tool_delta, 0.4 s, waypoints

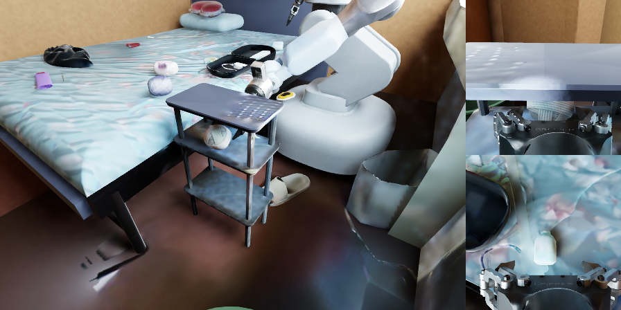R 324 258 1630, -40 91 8, 20 0 98, 103. L -39 370 581, -56 30 -78, -81 0 58, 83. Camera 407, -1 61 79, 100 2 0

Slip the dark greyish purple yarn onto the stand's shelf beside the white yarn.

R500500500500500500501 L476502378500483500501
